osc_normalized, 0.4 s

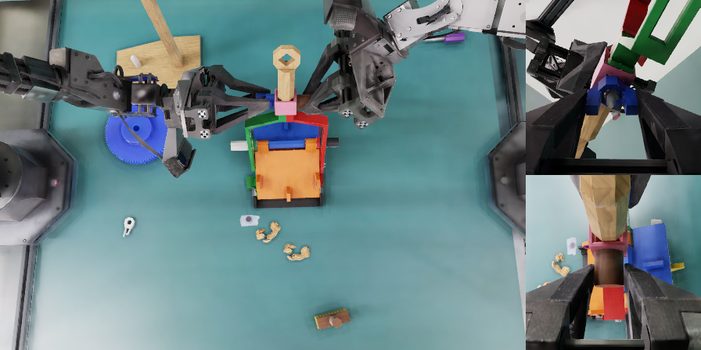R 86 -46 197, -21 72 -66, 94 -3 -33, 20. L 88 23 194, -4 -100 1, 73 -4 -68, 31. Camera -156 -7 792, 22 4 -97, 0 -100 -5

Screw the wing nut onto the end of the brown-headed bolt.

[-0.002, 0.002, -0.004, 0.000, 0.000, 0.000, 1.00, 0.003, 0.000, 0.000, 0.000, -0.151, 0.000, 1.00]
